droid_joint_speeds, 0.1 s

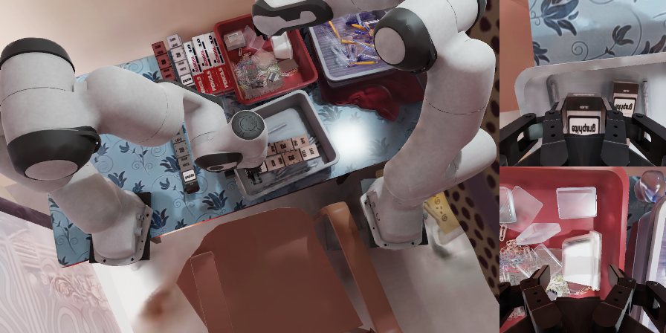R joints 19 26 15 -109 -20 128 -11, 527 -99 128, 3 -18 -98, 22 -96 18, 70. L joints -50 1 -27 -156 2 158 132, 91 10 89, 1 -2 -100, 97 25 1, 38. Camera -262 28 1201, 31 -1 -95, -6 -100 -1

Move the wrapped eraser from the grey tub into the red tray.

[0.00, 0.00, 0.00, 0.00, 0.00, 0.00, 0.00, 0.18, -0.08, 0.20, 0.16, 0.02, 0.35, 0.16, -0.25, 1.00]
